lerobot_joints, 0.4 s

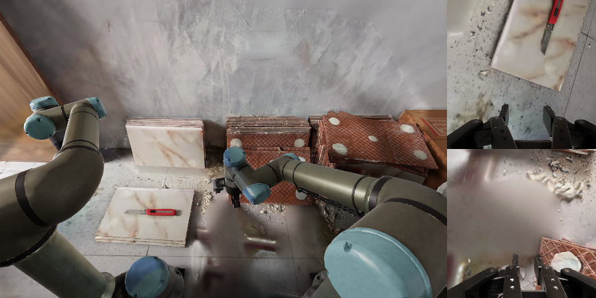R joints 122 -84 120 -126 -90 114, 318 47 89, 0 0 -100, 99 15 0, 24. L joints 120 -75 87 -85 -87 -78, 371 691 218, -28 -9 -96, -91 -29 29, 50. Camera -128 58 930, 67 4 -74, 4 -100 -3
{"right_j1.pos": 122.1, "right_j2.pos": -83.7, "right_j3.pos": 119.8, "right_j4.pos": -125.9, "right_j5.pos": -90.3, "right_j6.pos": 114.2, "right_grip.pos": 27, "left_j1.pos": 119.6, "left_j2.pos": -75.4, "left_j3.pos": 86.7, "left_j4.pos": -85.2, "left_j5.pos": -86.8, "left_j6.pos": -78.1, "left_grip.pos": 57}

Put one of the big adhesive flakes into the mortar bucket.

{"right_j1.pos": 115.6, "right_j2.pos": -83.0, "right_j3.pos": 129.2, "right_j4.pos": -136.4, "right_j5.pos": -90.3, "right_j6.pos": 107.5, "right_grip.pos": 28, "left_j1.pos": 119.6, "left_j2.pos": -75.4, "left_j3.pos": 86.7, "left_j4.pos": -85.2, "left_j5.pos": -86.8, "left_j6.pos": -78.1, "left_grip.pos": 56}
